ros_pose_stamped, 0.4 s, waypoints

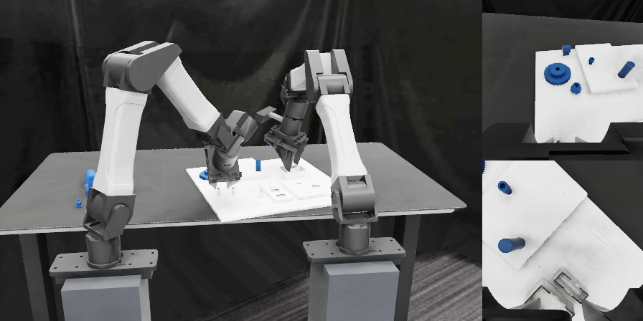R 478 -222 37, 20 22 -95, 82 -57 4, 59. L 332 1 33, 82 7 -57, 9 -100 2, 30. Camera -843 66 496, 94 -9 -32, -10 -100 0
right_pose: {position: {x: 0.4784, y: -0.2221, z: 0.0366}, orientation: {x: -0.874, y: -0.463, z: -0.141, w: 0.052}}
right_gripper: {position: 0.0589}
left_pose: {position: {x: 0.3316, y: 0.0013, z: 0.0325}, orientation: {x: -0.886, y: -0.045, z: -0.461, w: 0.013}}
left_gripper: {position: 0.0299}

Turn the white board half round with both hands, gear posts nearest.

right_pose: {position: {x: 0.4866, y: -0.2194, z: 0.0655}, orientation: {x: -0.962, y: -0.099, z: -0.253, w: 0.017}}
right_gripper: {position: 0.0584}
left_pose: {position: {x: 0.3394, y: -0.0075, z: 0.0623}, orientation: {x: -0.829, y: 0.241, z: -0.488, w: -0.130}}
left_gripper: {position: 0.0294}
